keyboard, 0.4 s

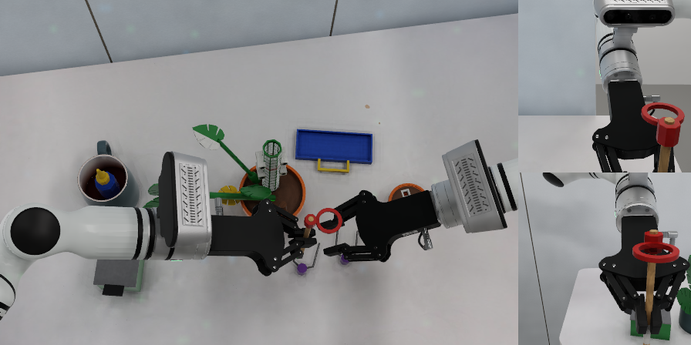R 92 816 219, -90 41 -17, -18 1 98, 27. L 60 792 213, 90 42 9, 10 -1 -99, 5. Camera 1030, 0 94 35, 100 0 0

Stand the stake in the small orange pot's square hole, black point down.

R> x1 L> d2 f2 s2 e1 x5
